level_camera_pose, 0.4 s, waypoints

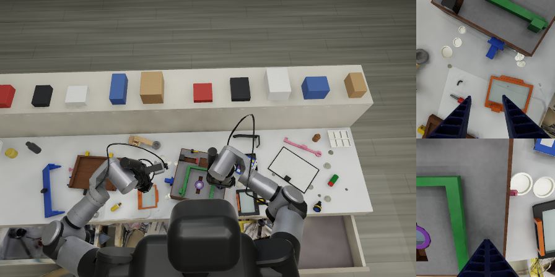R 62 1268 344, -1 100 0, 98 1 -18, 2. L -240 1187 361, 24 94 25, 33 16 -93, 42. Camera 1341, 1 91 42, 100 -1 0
R516817336499600500598501482002 L440797340524594525533516407042

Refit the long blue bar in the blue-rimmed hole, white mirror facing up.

R516817336499600500598502482003 L452803345507600505494506400042
